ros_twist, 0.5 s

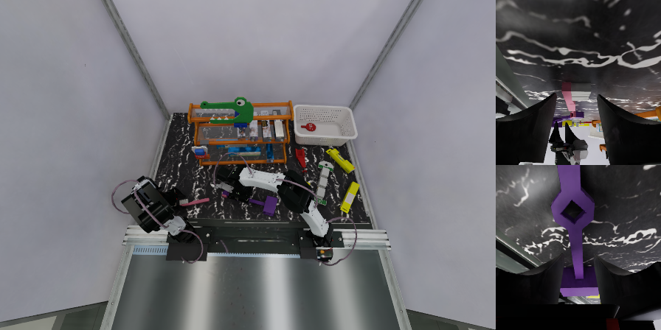R 180 30 37, 0 -4 -100, 96 -28 1, 44. L 158 367 16, 7 -25 -97, 96 27 1, 60. Camera -152 17 975, 49 2 -87, 3 -100 -1

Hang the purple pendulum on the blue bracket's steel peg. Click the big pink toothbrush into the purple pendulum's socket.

right_twist: {linear: {x: 0.000, y: 0.000, z: 0.001}, angular: {x: 0.00, y: 0.00, z: 0.00}}
right_gripper: {position: 0.043}
left_twist: {linear: {x: 0.000, y: 0.000, z: 0.000}, angular: {x: 0.00, y: 0.00, z: 0.00}}
left_gripper: {position: 0.061}
